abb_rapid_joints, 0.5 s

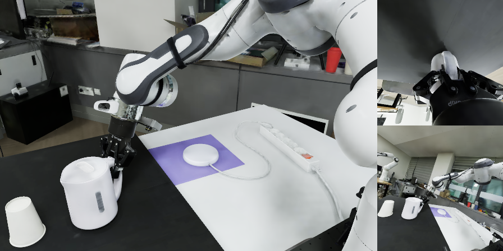R joints -23 62 47 -95 -24 136 -85, 607 271 127, -16 38 -91, -94 -34 3, 34. Camera -142 438 650, 78 -44 -45, -49 -87 0
MoveAbsJ [-23.3,62.2,47.3,-95.0,-24.5,135.7,-85.0], vmax, fine, tool0;
g_MoveTo 33.9;

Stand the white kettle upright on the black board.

MoveAbsJ [-21.8,64.2,46.1,-92.7,-25.4,137.4,-85.7], vmax, fine, tool0;
g_MoveTo 0.0;
